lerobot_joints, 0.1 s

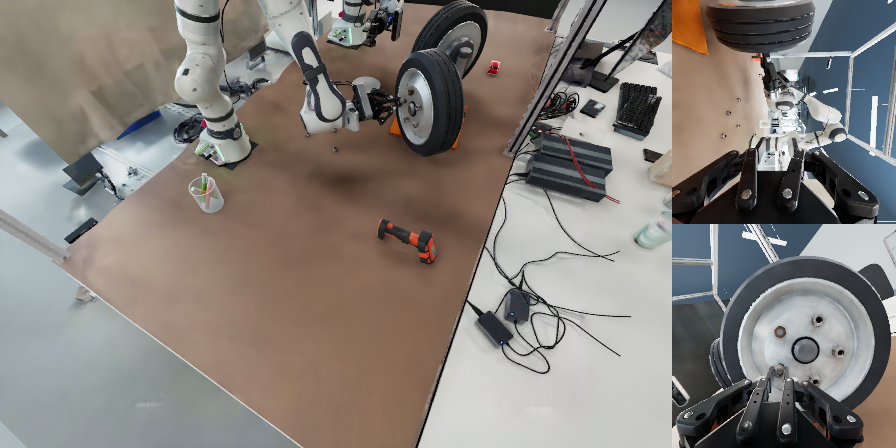R joints 25 18 -2 -142 156 108 -140, 546 -179 196, 68 73 0, 62 -58 -52, 20. L joints -41 -1 4 -158 -125 105 71, 284 76 262, 4 -100 0, 0 0 100, 46. Camera 853 -1130 863, -29 48 -83, 87 50 -2
{"right_j1.pos": 24.9, "right_j2.pos": 18.1, "right_j3.pos": -1.8, "right_j4.pos": -142.4, "right_j5.pos": 155.6, "right_j6.pos": 107.6, "right_j7.pos": -140.5, "right_grip.pos": 22, "left_j1.pos": -41.5, "left_j2.pos": -1.3, "left_j3.pos": 4.0, "left_j4.pos": -158.0, "left_j5.pos": -125.2, "left_j6.pos": 105.1, "left_j7.pos": 70.9, "left_grip.pos": 53}

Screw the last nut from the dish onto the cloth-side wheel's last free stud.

{"right_j1.pos": 20.6, "right_j2.pos": 18.4, "right_j3.pos": 2.1, "right_j4.pos": -142.0, "right_j5.pos": 154.7, "right_j6.pos": 107.8, "right_j7.pos": -103.2, "right_grip.pos": 0, "left_j1.pos": -41.5, "left_j2.pos": -1.3, "left_j3.pos": 4.0, "left_j4.pos": -158.0, "left_j5.pos": -125.2, "left_j6.pos": 105.1, "left_j7.pos": 70.9, "left_grip.pos": 53}
